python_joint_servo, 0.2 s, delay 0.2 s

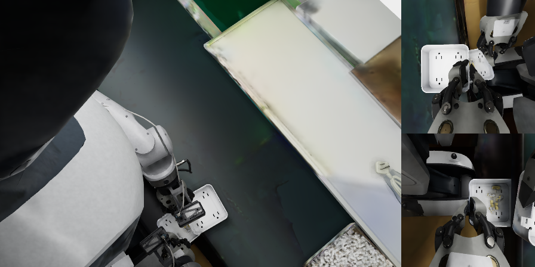R joints -122 -29 61 -111 -101 -28 -4, 53 -154 -29, -1 69 -72, 100 1 0, 2. L joints 70 -73 -17 -99 78 -28 -39, 130 -141 27, -10 -69 -72, -99 15 0, 2. Camera 140 -195 970, 17 22 -96, 79 -61 0
right.servo_j([-2.131, -0.512, 1.059, -1.938, -1.755, -0.488, -0.070])
right.gripper.move(0.002)
left.servo_j([1.224, -1.268, -0.305, -1.735, 1.360, -0.480, -0.682])
left.gripper.move(0.002)

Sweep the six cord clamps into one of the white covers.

right.gripper.move(0.000)
left.servo_j([1.229, -1.264, -0.304, -1.748, 1.358, -0.477, -0.692])
left.gripper.move(0.000)
